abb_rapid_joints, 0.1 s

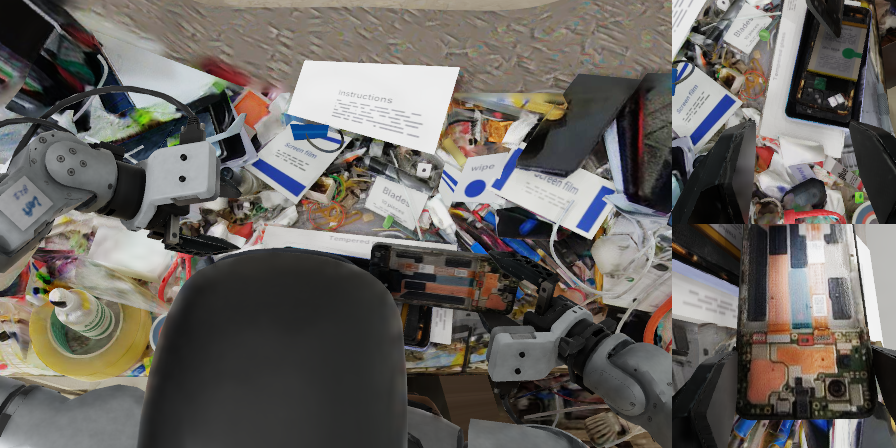R joints 34 -75 0 -20 -13 -29 1, 192 -176 80, 62 62 -49, 64 -3 77, 71. L joints -69 93 -60 -23 -59 22 -53, 236 98 149, 4 -73 -68, -100 -7 1, 53. Camera 9 -14 758, 35 1 -94, 3 -100 0
T_ROB_R: MoveAbsJ [33.8,-74.7,0.5,-20.1,-12.9,-29.0,0.7], vmax, fine, tool0;
T_ROB_R: g_MoveTo 70.9;
T_ROB_L: MoveAbsJ [-68.7,92.8,-60.1,-22.5,-58.5,21.9,-52.6], vmax, fine, tool0;
T_ROB_L: g_MoveTo 53.1;

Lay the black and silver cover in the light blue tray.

T_ROB_R: MoveAbsJ [35.0,-78.1,-0.9,-15.2,-5.9,-34.0,3.7], vmax, fine, tool0;
T_ROB_R: g_MoveTo 29.6;
T_ROB_L: g_MoveTo 53.6;
